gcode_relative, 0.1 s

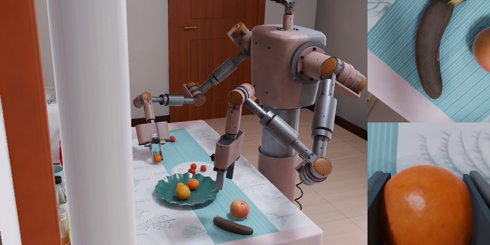R 524 -137 27, -1 58 -81, 100 1 -1, 32. L 442 422 178, 7 -7 -99, -72 -70 0, 78. Camera 989 1665 878, -29 -89 -35, -95 31 0

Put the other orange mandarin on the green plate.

T1 G91 G1 X-1.9 Y1.1 Z10.3 A-0.1 B0.3 C0.1 S23.1
T2 G91 G1 X0.0 Y0.0 Z0.0 A0.0 B0.0 C0.0 S77.7
